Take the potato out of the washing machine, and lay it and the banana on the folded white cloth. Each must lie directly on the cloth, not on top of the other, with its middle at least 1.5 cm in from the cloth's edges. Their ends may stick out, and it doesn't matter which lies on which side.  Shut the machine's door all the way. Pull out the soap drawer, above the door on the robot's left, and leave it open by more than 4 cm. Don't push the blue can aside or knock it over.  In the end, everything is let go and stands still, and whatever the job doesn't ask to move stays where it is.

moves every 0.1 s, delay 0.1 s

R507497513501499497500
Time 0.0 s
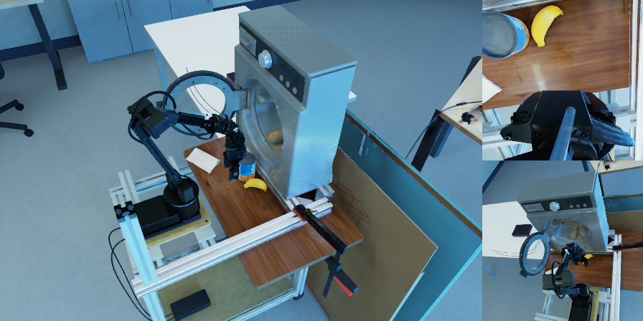C544 R494699445497600496471503596049

R513493524502498494500
R516492531503496492500
R509495517501497495500
R510496517501497496500
R515494523502497494500
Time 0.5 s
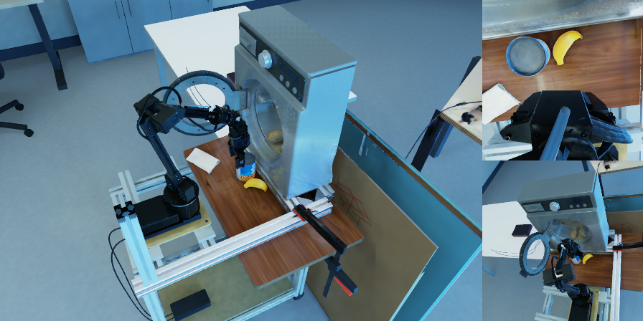C544 R499696456505600501468501595049

R518492530502497492500
R510496516500498495500
R513497516501497495500
R520497520502497493500
R524495526502497491500
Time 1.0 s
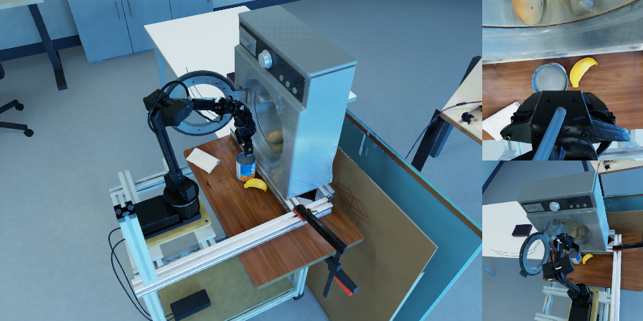C544 R507693470517598508463499593049

R513498514500499495500
R516500513501498496500
R525500516502498493500
R528499518502498492500
R519500509500499496500
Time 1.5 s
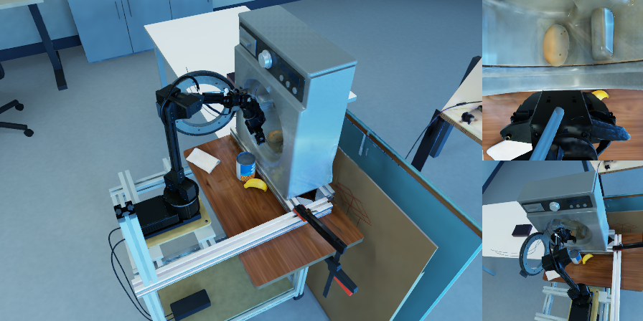C544 R516693480526596513459499591049

R517500506500499496500
R517500506500499496500
R517500506500499496500
R515500502500499497500
R513500500500500497500
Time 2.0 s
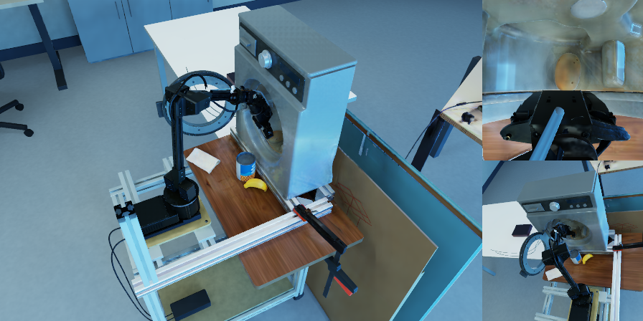C544 R522693487532593517455499589049

R512500499
R510500498499501498500
R510499498499501498500
R510499498500500498500
R510500498
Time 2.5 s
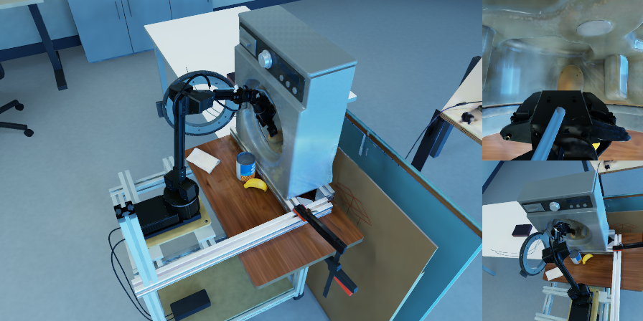C544 R525693489534592519454499589049

R509500496499501498500
R506500495
R505500494
R504499494
R504499494
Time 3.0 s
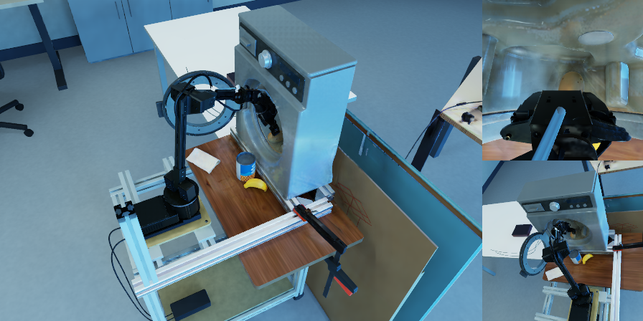C544 R527693490536591520454499589049

R504500493
R504499494
R503500495
R502500497
R501500498
hold
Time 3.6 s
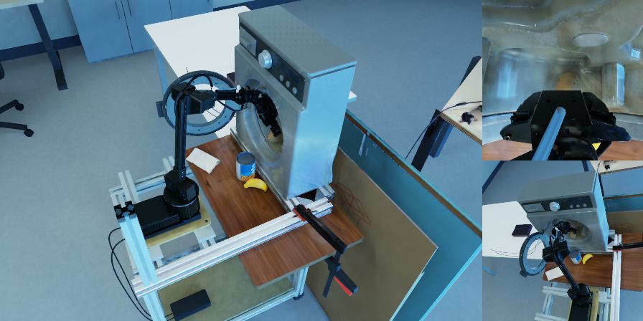C544 R528693489537591519454500589049

hold
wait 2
R503508502
R507517503
R508523503
R509523503
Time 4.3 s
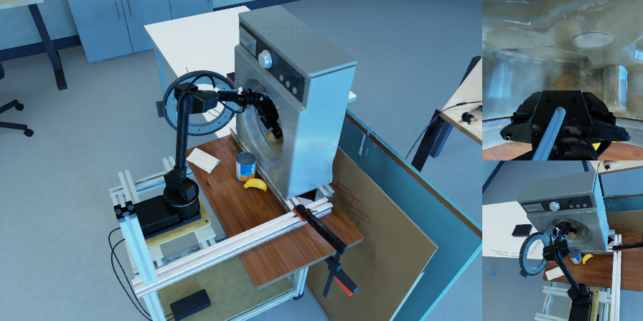C544 R530698490537591519453501589049

R506515503
R504509502
R502503501500501500460
R501502501500500501460
R500501501500500501462
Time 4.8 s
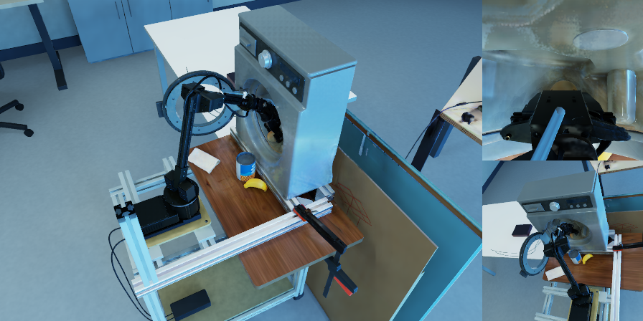C544 R532702490537591518454501589038

R500502501500501501463
R500501501501501500464
R500501501501500500464
R490482496
R481464493
R486469497
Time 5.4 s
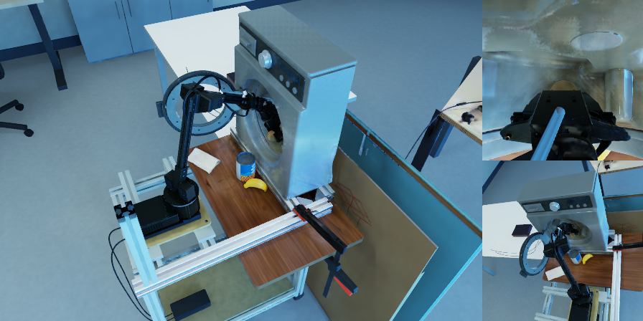C544 R530696488537591517456502590037

R494487502
R495500503
R495501502
R495501502
R495501503
R496500502
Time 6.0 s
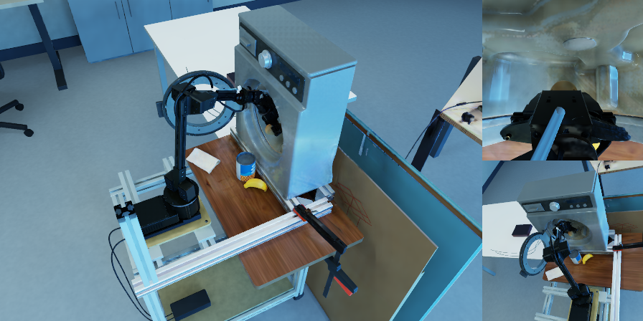C544 R529692488538590519455500589037

R498500501
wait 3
R485500496500495502490
R471501493500489504490
R471499493500489504490
R471499494500490503490
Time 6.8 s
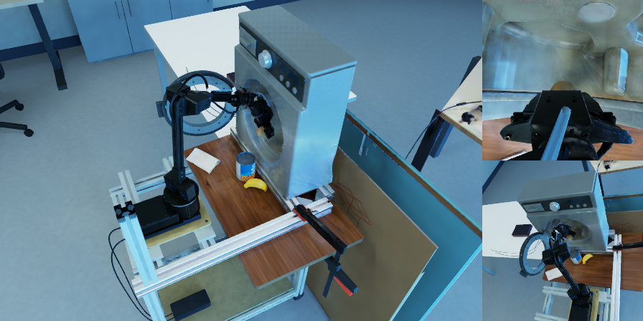C544 R521694486531593520447499585037

R468500494500488504490
R471501495500489503490
R472503496501489503490
R468507497501487504490
R473506498500489503490
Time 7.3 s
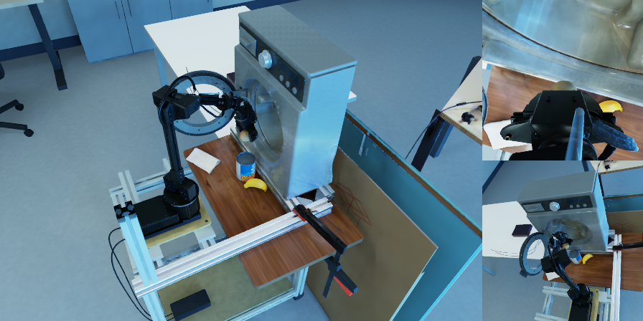C544 R506695483520595525432495573037

R475509501500489503490
R472514503501487504490
R475513503500489503490
R475515503500489503490
R472518505500487504490
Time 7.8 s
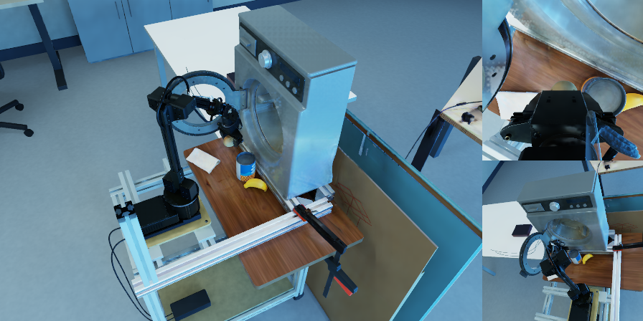C544 R492701484508596528419490558037

R474519502499489504490
R475519503499489504490
R473521504499487504490
R476519503499489504490
R482520504499493503490
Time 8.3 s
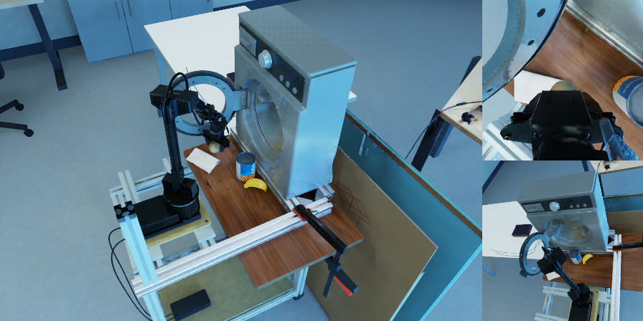C544 R478711486493596528409483539037

R487521505500495502490
R489521503499495501490
R494513501499497500490
R496512502
R498512503
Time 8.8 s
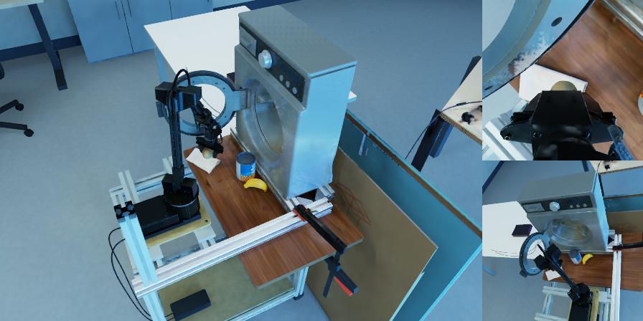C544 R473718488490596527408481534037

R498512502
R499509502
R500507503
R500507503
R500507503
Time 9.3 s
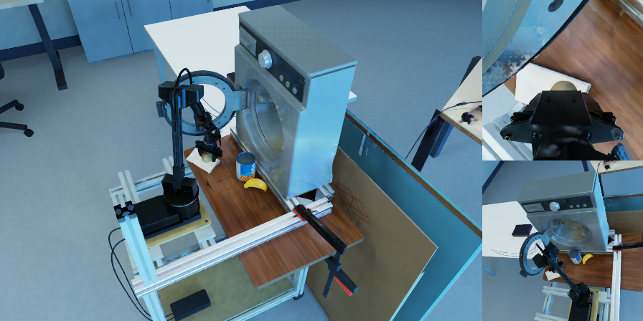C544 R472724488489596526408481534037

R500507503
R500505503
R500502503501499499514
R501500503501499499513
R502500503501500500511
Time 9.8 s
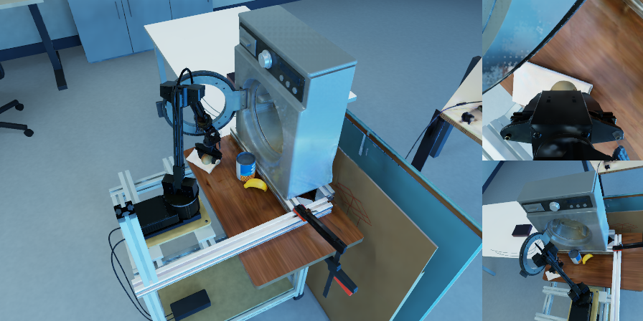C544 R472726488489596525408481534042

R502500503
R501500502
hold
hold
hold
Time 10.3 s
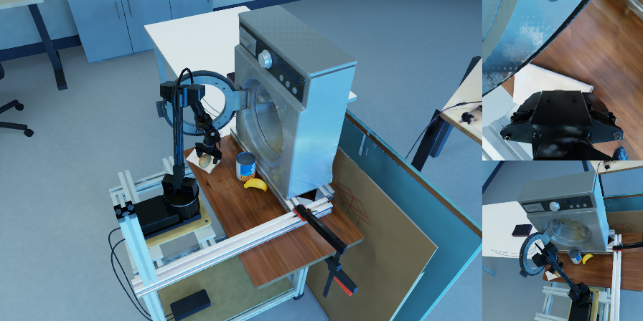C544 R472726489489596526408481533048

hold
hold
hold
R501478496499499498500
R501456492498497496500
R500442494499493491492
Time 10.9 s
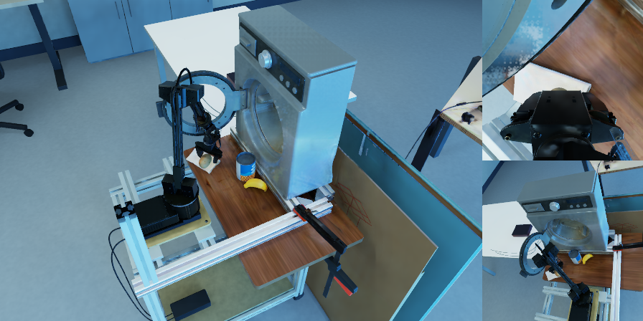C544 R472718488491597524407484532048

R498442496498491487492
R493442498498488486488
R491443498498489486492
R490443497497489486489
R489443497497489486492
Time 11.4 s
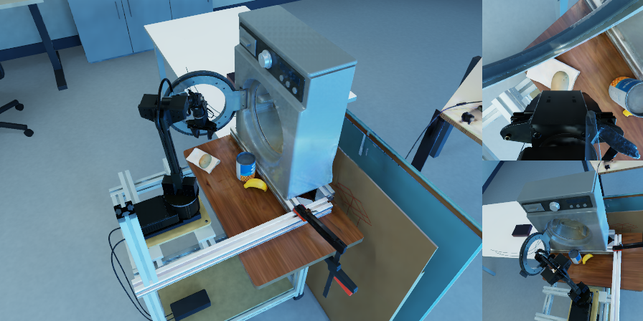C544 R470693485507598516402504518033

R489443497498490486489
R489443497498490486492
R490443499498490486489
R490443501498490486492
R490444507497489486491
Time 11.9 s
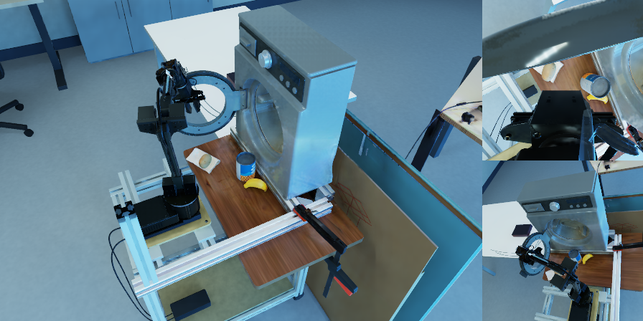C544 R465665483528595512404528500016

R490446512496489486494
R491450520496490486489
R492452525496490485492
R495472516498495491500
R497492506
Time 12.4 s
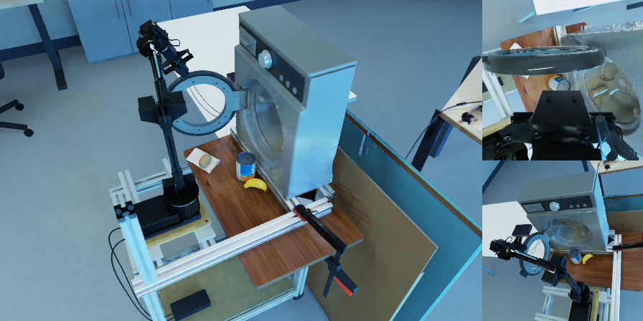C544 R461640491547587514415548481000

hold
hold
R501500499
hold
hold
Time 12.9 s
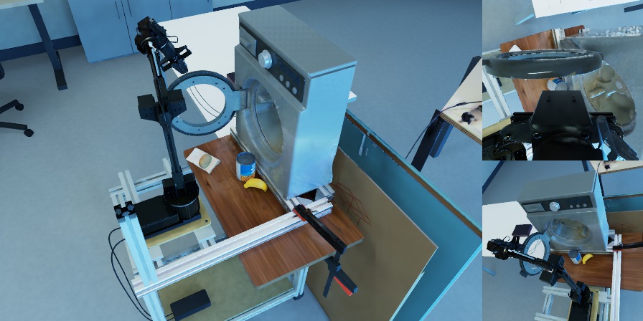C544 R461639492547587513415549480000

hold
hold
hold
R496500514
R493499528
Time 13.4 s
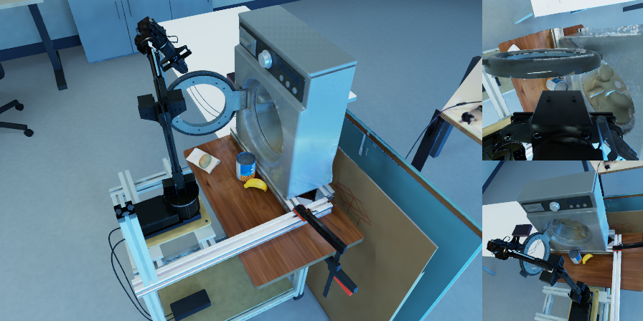C544 R461639492548587513415550481000

R491500537500499499500
R494500525
R495505523
R494509528
R494511530
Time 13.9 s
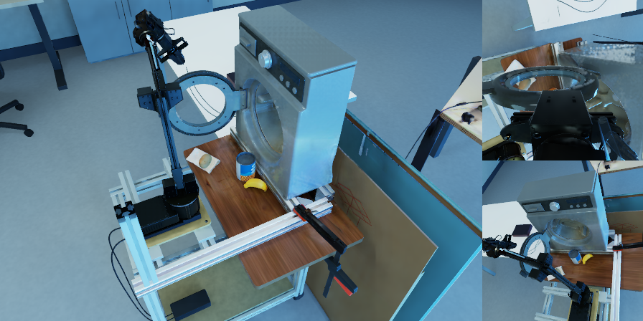C544 R457639506549586514416551480000

R497522519500499499500
R500532508
R501525501
R502518491
R504516483
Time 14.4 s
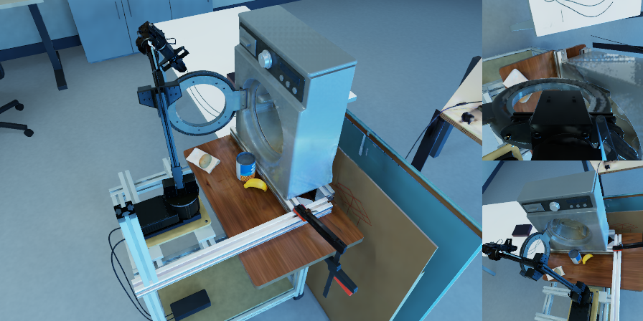C544 R456651513551585513418553478000

R504509473
R503502468501500501500
R506498465502499500500
R508498464502498499500
R508498467502498499500
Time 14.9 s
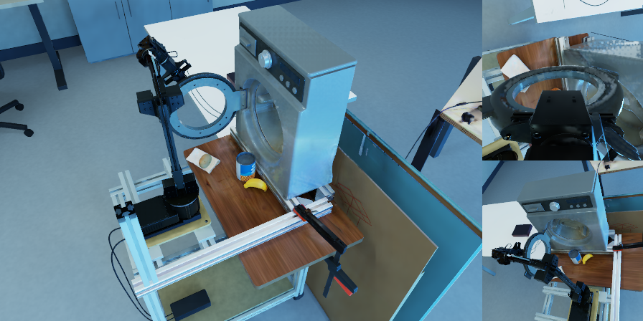C544 R459655497552584514419554476000

R512498469503498497500
R517498469503498496500
R519498467502498497500
R523498470503498497500
R527498473503498496500
